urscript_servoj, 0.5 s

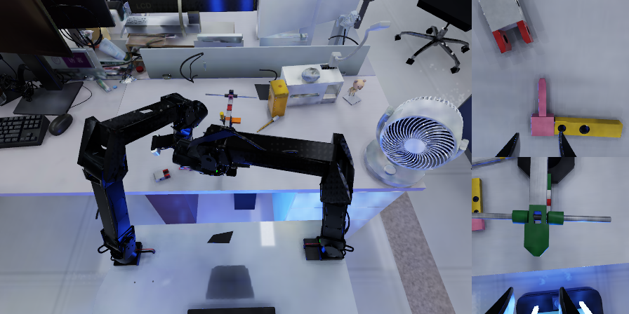R joints 71 104 95 -72 31 76, 207 16 175, 51 -5 -86, -12 -99 -1, 31. L joints -30 109 84 -69 -11 -124, 303 152 72, 0 18 -98, 100 4 1, 27. Camera -195 -25 835, 54 0 -84, -3 -100 -1
servoj([1.2343, 1.8169, 1.6536, -1.2530, 0.5391, 1.3191]) # right
rq_move(165) # right
servoj([-0.5318, 1.8942, 1.4741, -1.1963, -0.1883, -2.1568]) # left
rq_move(177) # left

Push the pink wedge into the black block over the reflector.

rq_move(161) # right
servoj([-0.5119, 1.9378, 1.3133, -0.9922, -0.1897, -2.1323]) # left
rq_move(174) # left
